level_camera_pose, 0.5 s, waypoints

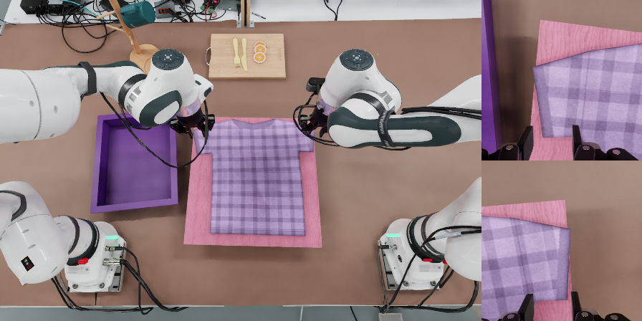R 235 857 416, -3 100 -1, 100 3 -7, 38. L -153 857 415, 4 100 -4, 99 -3 10, 39. Camera 1038, -1 94 35, 100 1 0
R559714354497600499600503493038 L462714354504600496599497510039

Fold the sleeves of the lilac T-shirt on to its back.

R560713353500600500599500484039 L460713352500600500599500517039
